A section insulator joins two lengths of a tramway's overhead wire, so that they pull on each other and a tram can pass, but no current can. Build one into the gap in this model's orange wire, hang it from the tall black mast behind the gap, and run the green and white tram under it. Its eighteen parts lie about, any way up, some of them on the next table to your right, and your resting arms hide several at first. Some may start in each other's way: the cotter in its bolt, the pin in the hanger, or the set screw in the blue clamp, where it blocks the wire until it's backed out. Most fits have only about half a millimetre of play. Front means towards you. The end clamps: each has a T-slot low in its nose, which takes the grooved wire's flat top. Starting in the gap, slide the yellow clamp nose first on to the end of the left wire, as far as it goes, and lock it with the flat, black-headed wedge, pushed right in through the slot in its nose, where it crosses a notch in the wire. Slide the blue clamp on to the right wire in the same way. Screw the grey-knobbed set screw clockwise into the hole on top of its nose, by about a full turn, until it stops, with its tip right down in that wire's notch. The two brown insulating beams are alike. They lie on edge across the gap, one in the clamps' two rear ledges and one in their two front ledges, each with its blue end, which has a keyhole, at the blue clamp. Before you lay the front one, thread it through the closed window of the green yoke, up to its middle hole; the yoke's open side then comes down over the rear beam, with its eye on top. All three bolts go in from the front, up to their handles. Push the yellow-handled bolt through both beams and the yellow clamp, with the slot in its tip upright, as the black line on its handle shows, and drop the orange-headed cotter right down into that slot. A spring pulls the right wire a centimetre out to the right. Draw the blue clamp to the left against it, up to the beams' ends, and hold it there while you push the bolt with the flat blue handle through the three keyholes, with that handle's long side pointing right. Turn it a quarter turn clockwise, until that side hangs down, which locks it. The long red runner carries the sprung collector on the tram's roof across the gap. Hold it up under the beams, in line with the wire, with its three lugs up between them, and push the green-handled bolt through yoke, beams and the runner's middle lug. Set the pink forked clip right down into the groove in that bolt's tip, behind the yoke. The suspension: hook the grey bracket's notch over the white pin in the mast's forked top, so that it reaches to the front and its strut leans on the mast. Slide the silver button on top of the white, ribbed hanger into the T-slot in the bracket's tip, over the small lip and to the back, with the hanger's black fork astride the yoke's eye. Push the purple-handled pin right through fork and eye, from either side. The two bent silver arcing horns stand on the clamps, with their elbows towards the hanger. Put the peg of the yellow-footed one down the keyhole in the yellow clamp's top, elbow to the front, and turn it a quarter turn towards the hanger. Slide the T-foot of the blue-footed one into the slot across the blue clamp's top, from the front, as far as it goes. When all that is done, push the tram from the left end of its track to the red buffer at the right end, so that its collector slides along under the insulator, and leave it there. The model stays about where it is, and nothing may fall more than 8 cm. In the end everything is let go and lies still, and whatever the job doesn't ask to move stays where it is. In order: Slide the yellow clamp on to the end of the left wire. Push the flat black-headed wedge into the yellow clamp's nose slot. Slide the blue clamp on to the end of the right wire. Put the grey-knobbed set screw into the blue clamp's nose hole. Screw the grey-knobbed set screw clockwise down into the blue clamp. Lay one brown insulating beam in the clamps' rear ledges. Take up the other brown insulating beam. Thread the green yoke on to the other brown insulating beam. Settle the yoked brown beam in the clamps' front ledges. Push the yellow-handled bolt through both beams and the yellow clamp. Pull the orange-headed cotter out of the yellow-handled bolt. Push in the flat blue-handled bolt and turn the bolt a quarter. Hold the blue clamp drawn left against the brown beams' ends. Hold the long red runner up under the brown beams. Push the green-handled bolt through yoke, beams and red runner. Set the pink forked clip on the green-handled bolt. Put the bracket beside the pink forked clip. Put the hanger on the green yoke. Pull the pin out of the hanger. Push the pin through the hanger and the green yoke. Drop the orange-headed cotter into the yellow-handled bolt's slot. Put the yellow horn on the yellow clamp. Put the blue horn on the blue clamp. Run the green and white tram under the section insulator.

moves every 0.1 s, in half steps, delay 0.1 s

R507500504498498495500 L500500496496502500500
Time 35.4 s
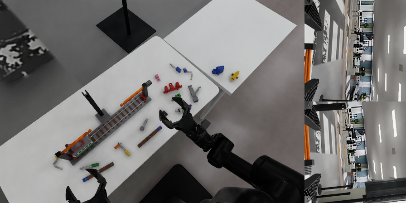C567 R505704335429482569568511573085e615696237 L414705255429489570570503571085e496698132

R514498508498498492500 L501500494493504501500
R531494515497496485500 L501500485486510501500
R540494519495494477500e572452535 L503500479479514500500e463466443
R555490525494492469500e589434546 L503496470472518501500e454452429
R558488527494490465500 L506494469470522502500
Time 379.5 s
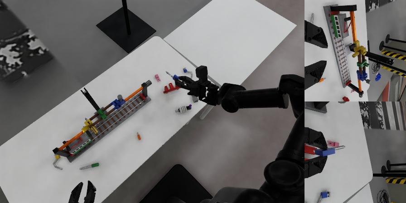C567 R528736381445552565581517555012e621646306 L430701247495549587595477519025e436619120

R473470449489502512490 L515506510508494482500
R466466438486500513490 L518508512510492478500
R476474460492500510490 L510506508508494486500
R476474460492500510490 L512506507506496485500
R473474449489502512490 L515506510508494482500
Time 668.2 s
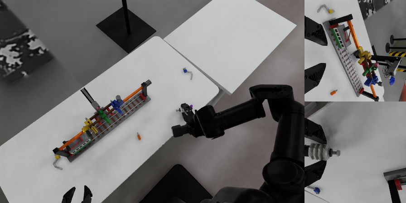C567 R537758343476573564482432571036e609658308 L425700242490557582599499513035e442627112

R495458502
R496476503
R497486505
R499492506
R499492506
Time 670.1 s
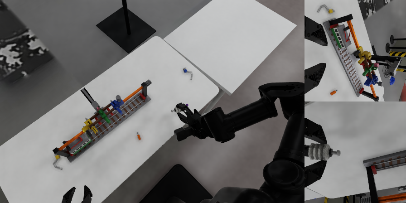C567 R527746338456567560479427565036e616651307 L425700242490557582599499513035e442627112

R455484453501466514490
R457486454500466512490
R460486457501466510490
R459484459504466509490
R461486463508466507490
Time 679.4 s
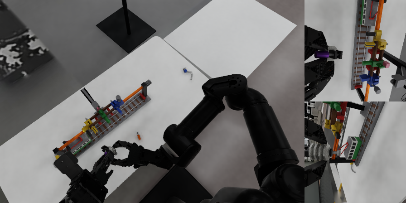C567 R449711277418555519478500402036e567651317 L448699272498582557577465553013e421644156

L507494488
L508494486
L507492483
L508492482
L508490482
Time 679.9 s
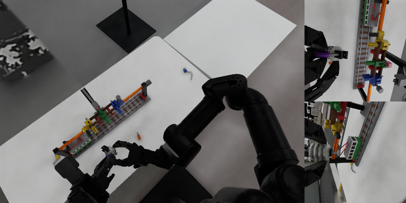C567 R449711277418555519478500402036e567651317 L450698269498583556577465553013e422644153

L510492482
L508492486
L507492488
L504494493
L504494493
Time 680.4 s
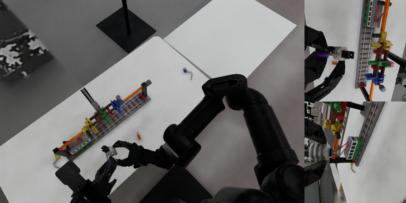C567 R449711277418555519478500402036e567651317 L452696265498583556577465553013e422642149

L503494490
L504494489
L501496494
hold
hold
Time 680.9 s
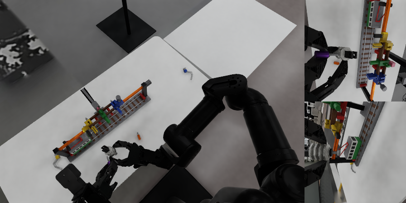C567 R449711277418555519478500402036e567651317 L453695263498582557577465553013e423642148

hold
R504494505496500500490
R511490508491502500490
R521476520484506505490
R529468525477506505490
R539462533469508506490
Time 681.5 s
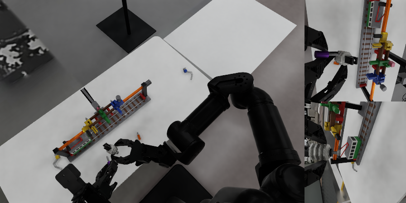C567 R452709279418556515476491403036e574650318 L452695263498582557577465553013e423642148

R540456536465510506490
R536458538464512508490
R531460535464512508490
R529466534464510508490
R526468532464510508490
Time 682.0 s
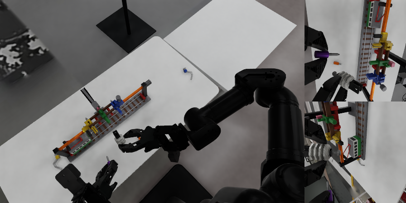C567 R461699287416554504470459414036e593645317 L452695263498582557577465553013e423642148

R523474533465512506490
R520474529465510506490
R519476528464510508490
R517480532465512506490
R514484528465512506490
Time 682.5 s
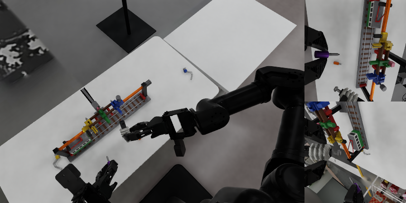C567 R466693293413549494466432435036e606642314 L452695263498582557577465553013e423642148

R512482527464510508490
R511486526465510506490
R510488528465510506490
R507488524463510505490
R506490526463512505490
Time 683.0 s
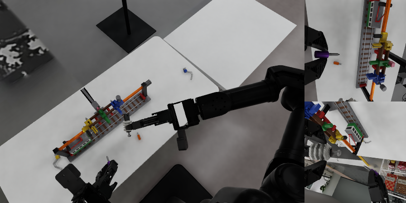C567 R469689299410541486466413465036e611640312 L452695263498582557577465553013e423642148

R503490524465510506490
R502494522465510506490
R501496523465510506490
R500496521462510507490
R497498519462510507490
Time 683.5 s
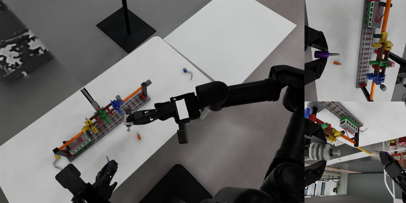C567 R469686304406530483469405499036e612641311 L452695263498582557577465553013e423642148

R495500518463510505490
R492500514463510505490
R492502514465510506490
R490504510464508508490
R489508512462508507490
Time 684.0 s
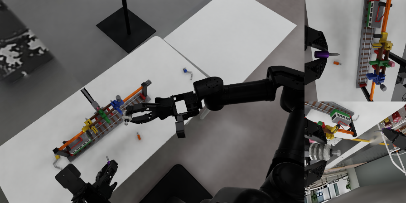C567 R468685308403519484477408533036e611643312 L452695263498582557577465553013e423642148

R487510511463510505490
R485510510463510505490
R483510506462508507490
R479512509462508507490
R479516509463508505490
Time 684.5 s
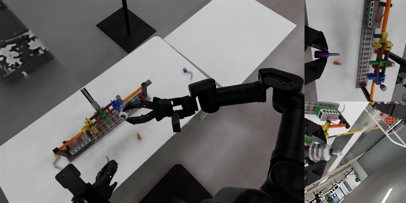C567 R464686311401508487486424563036e606648313 L452695263498582557577465553013e423642148

R478516506463510505490
R474516506462510507490
R471518502462508507490
R470522504463508505490
R468522505463510505490
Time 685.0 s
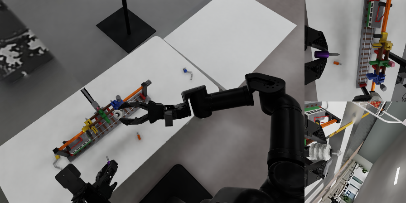C567 R457690313400500495496449586036e598655314 L452695263498582557577465553013e423642148

R462522502462510507490
R459524500464510508490
R454530500464510508490
R454530500467508507490
R469520499479504505490e463522493
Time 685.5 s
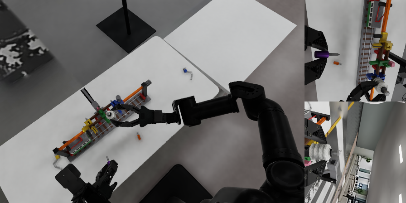C567 R447696314400494505506480598036e588664312 L452695263498582557577465553013e423642148

R477514505487504502490e468514496
R475514509487504502490
R475514504487502502490
R482510504492502502490
R488504509
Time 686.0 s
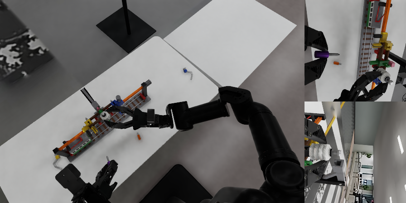C567 R441701314401493508509493599036e580669310 L452695263498582557577465553013e423642148

R488502509
R487502511497502501490
R488502509
R493500505
R494500506
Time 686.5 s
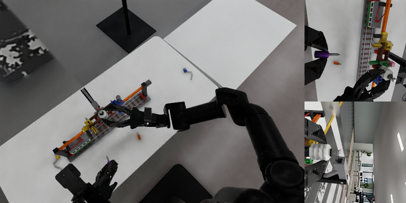C567 R438702317401492510510494599036e577671309 L452695263498582557577465553013e423642148

R491500509
R494498506
R498498504
hold
hold
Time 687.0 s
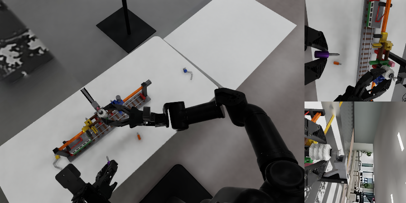C567 R437702318401492510510495599036e576671309 L452695263498582557577465553013e423642148

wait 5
R499498502
R498498504499500502490
R496498507498498504490
R495500509
R493502512
R492500510
R492498510
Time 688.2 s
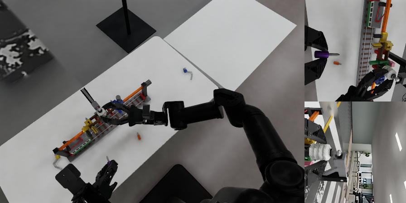C567 R436702319401491509509496599036e575672308 L452695263498582557577465553013e423642148

R492498510
R492498511
R492498511
R492496510
R493496508
